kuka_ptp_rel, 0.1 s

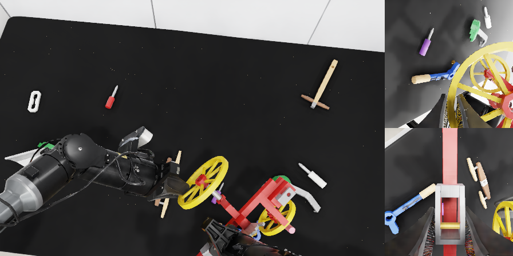R joints 64 71 -56 -7 53 -78, 144 -49 165, 24 37 -90, 51 74 44, 23. L joints -27 89 -54 -60 53 2, 238 26 129, -3 -77 -64, 17 -63 76, 8. Camera 103 -8 800, 36 3 -93, 9 -100 0

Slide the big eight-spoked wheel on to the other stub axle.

R: GRIP(0.0)
L: PTP_REL {A1 -0.17, A2 0.02, A3 0.12, A4 -0.14, A5 -0.22, A6 0.07}
L: GRIP(0.0)
